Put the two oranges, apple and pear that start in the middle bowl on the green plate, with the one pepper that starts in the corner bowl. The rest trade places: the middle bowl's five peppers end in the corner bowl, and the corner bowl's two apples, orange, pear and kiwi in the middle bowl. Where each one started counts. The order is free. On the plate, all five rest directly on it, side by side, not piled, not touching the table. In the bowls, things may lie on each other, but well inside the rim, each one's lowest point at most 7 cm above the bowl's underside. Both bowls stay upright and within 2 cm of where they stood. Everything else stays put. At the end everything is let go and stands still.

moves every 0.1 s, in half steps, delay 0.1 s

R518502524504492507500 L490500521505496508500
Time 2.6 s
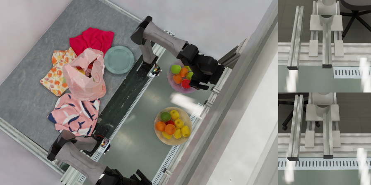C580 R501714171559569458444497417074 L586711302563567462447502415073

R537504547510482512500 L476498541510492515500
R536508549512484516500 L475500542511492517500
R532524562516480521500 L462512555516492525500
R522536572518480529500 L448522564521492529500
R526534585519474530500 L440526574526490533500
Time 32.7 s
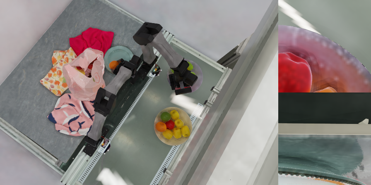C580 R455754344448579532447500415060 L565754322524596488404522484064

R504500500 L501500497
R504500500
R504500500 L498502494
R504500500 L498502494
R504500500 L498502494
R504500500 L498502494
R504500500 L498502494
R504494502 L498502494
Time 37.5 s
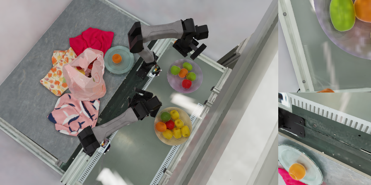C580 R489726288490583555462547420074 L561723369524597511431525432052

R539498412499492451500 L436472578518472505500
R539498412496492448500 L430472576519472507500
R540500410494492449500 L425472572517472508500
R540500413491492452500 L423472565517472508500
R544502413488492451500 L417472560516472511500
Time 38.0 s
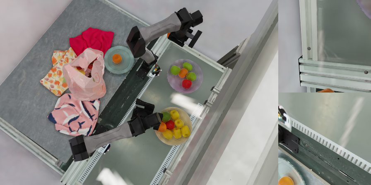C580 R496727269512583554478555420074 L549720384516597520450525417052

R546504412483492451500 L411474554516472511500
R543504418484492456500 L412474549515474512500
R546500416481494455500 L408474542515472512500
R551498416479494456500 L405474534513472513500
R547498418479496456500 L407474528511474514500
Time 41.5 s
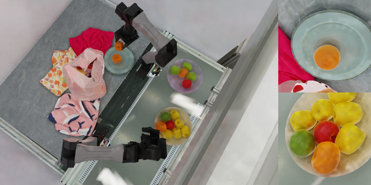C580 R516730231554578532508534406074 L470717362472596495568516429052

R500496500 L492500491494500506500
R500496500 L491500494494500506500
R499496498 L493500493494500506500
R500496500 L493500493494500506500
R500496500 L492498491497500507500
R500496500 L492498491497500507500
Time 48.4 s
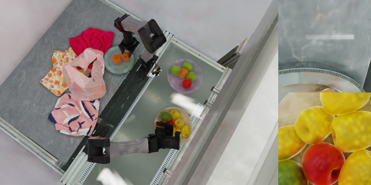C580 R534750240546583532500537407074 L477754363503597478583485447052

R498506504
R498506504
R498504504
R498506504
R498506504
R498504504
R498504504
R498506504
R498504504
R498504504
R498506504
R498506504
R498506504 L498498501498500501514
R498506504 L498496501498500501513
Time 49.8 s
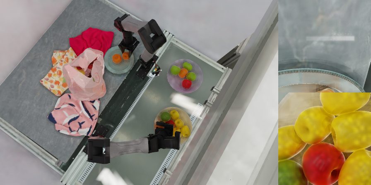C580 R534750240546583532500537407074 L477754363503598479584486447053

R498506504 L496470505499500503510
R498504504 L494444506499500506500
R498504504 L495418508500500512500
R498504504 L502404506498502515500
R498504504 L506398498499502524500
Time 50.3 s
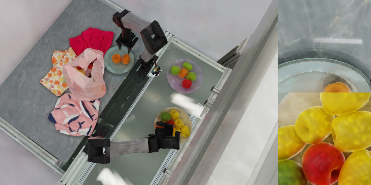C580 R534750240546583532500537407074 L474745368496599486585495447064

R498504504 L505394492499502532500
R498504504 L505394485503500538500
R498504504 L504396483504498540500
R497504502 L506402484509496540500
R497504502 L505406490511496540500
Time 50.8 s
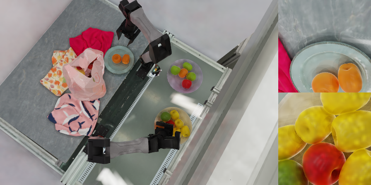C580 R534750240546583533500537407074 L475724372474596499582522446064

L509408499516498537500
L510408505521500537500
L518410517527504531500
L522412524529506527500
L527426535523506518500
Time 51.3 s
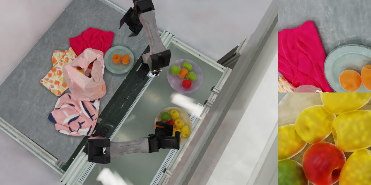C580 R534750240546583533500537407074 L479705379454586523571551451064

L527442542516506514500
L523460540506504510500
L533462548513506506500
L542456559522510505500
L554454556525514498500
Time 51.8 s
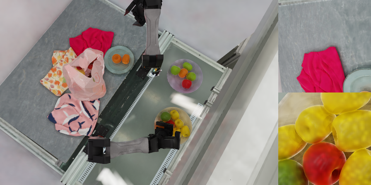C580 R534750240546582533500537407074 L487693390454577544563563455064

L557452549528512496500
L555460546525510494500
L563474540518514491500
L570480536516516488500
L571484533513516487500
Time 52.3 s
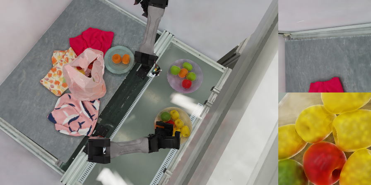C580 R534750240546583533500537407074 L500684398467570563562566458064

L575486526511516484500
L581492522507518481500
L584496520506520480500
L589500510500522478500
L596504505498524475500
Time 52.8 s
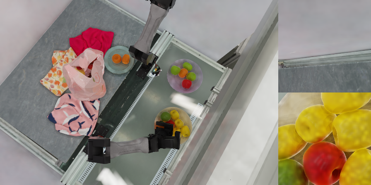C580 R534750240546583533500537407074 L516680401487568572563562453064

L595506501497524476500
L594512492492524477500
L596510484491524478500
L595510482491524478500
L588514468485524481500
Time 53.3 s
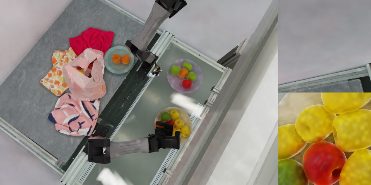C580 R534750240546583533500537407074 L533680399511569572562552441064

L582520457480524484500
L576520452478524488500
L571522443477526491500
L566524437476526492500
L559524436475526494500
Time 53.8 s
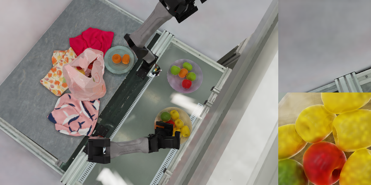C580 R534750240546583533500537407074 L549681390533571562556538426064

L557524433473524496500
L559524432473524498500
L563526427472526501500
L542524447479518504500
L542526450479516508500
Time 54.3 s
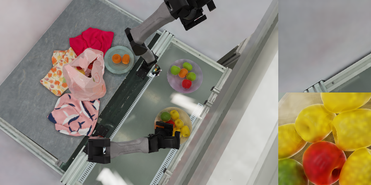C580 R534750240546583533500537407074 L562682378550574546544524413064

L547526447479516511500
L560530438477520512500
L545530452480516513500
L543534452482512516500
L548532448484512515500
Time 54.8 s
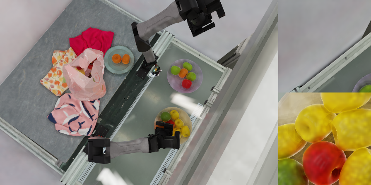C580 R534750240546583533500537407074 L572684369554578531533514407064

L560536438483516518500
L544536453486512519500
L543540456486510519500
L544540450487512520500
L554542440487514520500
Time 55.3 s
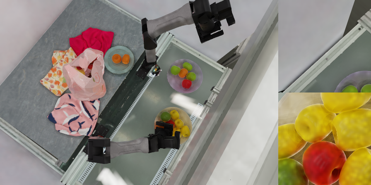C580 R534750240545583533500537407074 L584688359552583519524507403064

L542540450488512519500
L537548450490510521500
L536546449490508521500
L546550438491512523500
L536548449492510521500
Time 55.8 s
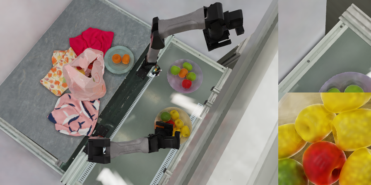C580 R534750240545583533500537407074 L593693350548587510516502401064

L527550452493508523500
L518544460494506520500
L518540460495506518500
L512540464497506518500
L511538469497504518500
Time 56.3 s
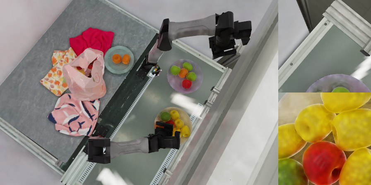C580 R534750240545583533500537407074 L599699341542591503511499401064

L509534473499504517500
L505534478499504517500
L502532480501504516500
L498530485501504516500
L497524495502502511500
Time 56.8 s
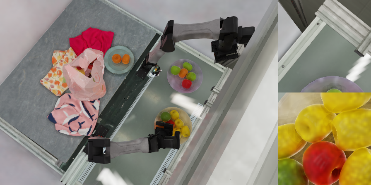C580 R534750240545583533500537407074 L602701337540592501509497400064

L496516505504502507500
L496516505504502507500
L496516505504502507500
L496516505504502507500
L496516505504502507500
L496516505504502507500
L496516505504502507500
L496516505504500507500
L497514502504502507500
L497514502503502505500
L497514502503502505500
L497514502503502505500
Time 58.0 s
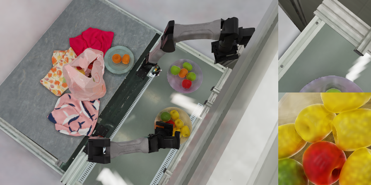C580 R534750240545583533500537407074 L602702337539592501509497400064

L499510503
L499508503
L499508503
L499508503
L499506503
L501506502
L501506502
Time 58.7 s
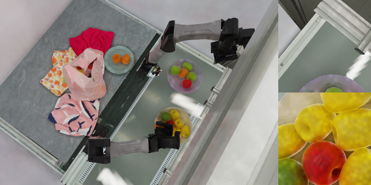C580 R534750240545583533500537407074 L602703337538592501509497400064

L501506502
L501506502
L501506502
L501506502
L501506502
L501504502
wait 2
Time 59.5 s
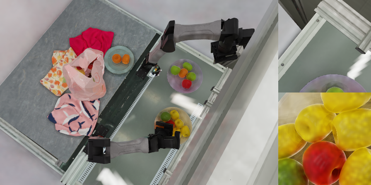C580 R534750240545583533500537407074 L602703337538593501508498400064

hold
R500500500500500500494 L500510469501502502500
R500500500500500500494 L497516440503506501500
R500500500500500500488 L499518439
R502498499500500500488 L493510433498504497500
R500496500500500500488 L491502434496502493500
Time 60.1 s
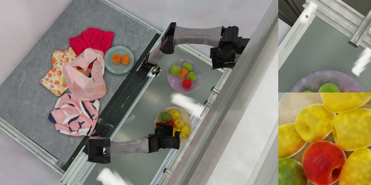C580 R534750240545583533500537407057 L600705329536593501500501400064

R499496498500500500488 L484496427496504490500
R496476493501498497494 L478492417496506490500
R491456489501498497488 L474490415494506490500
R486438485501498494494 L475490419494504490500
R488436489501498494494 L485488446494498490500
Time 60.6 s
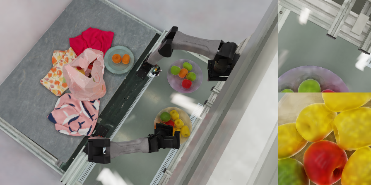C580 R533750240544583534501538407051 L595709313535594498490502401064

R489418483502500492494 L488490444494498490500
R493406478501500490504 L494496438495498492500
R496394474501502487500 L491504423496502493500
R501400476500502486500 L494508428495502496500
R497390476500502486500 L496510427495502496500
